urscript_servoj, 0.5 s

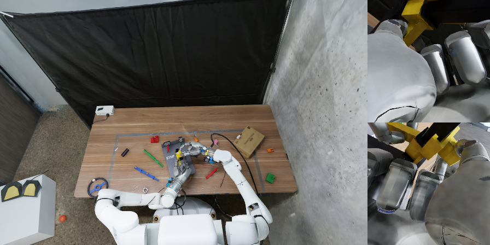R joints -47 -35 -17 -112 21 -28 35, 488 13 210, -34 91 -24, -86 -20 47, 21, tips -39 -150 230, -39 -181 233, -13 -144 130, 6 -146 130, 25 -150 123. L joints 6 45 112 -114 157 7 -56, 492 24 134, 94 25 22, 25 -97 3, 11, tips -32 152 232, -33 171 232, -12 143 138, 9 144 134, 28 149 125. Camera -86 2 1391, 56 -1 -83, -4 -100 -2
servoj([-0.8197, -0.6023, -0.3036, -1.9497, 0.3691, -0.4805, 0.6035]) # right
rq_move(197) # right
set_thumb([-0.039, -0.150, 0.230]) # right
set_index([-0.039, -0.181, 0.233]) # right
set_middle([-0.013, -0.144, 0.130]) # right
set_ring([0.006, -0.146, 0.130]) # right
set_little([0.025, -0.150, 0.123]) # right
servoj([0.1026, 0.7903, 1.9512, -1.9893, 2.7410, 0.1273, -0.9818]) # left
rq_move(224) # left
set_thumb([-0.032, 0.152, 0.232]) # left
set_index([-0.033, 0.171, 0.232]) # left
set_middle([-0.012, 0.143, 0.138]) # left
set_ring([0.009, 0.144, 0.134]) # left
set_little([0.028, 0.149, 0.125]) # left

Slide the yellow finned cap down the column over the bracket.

servoj([-0.7953, -0.5886, -0.3238, -1.9084, 0.3602, -0.4637, 0.6107]) # right
rq_move(255) # right
set_thumb([-0.039, -0.149, 0.230]) # right
rq_move(255) # left
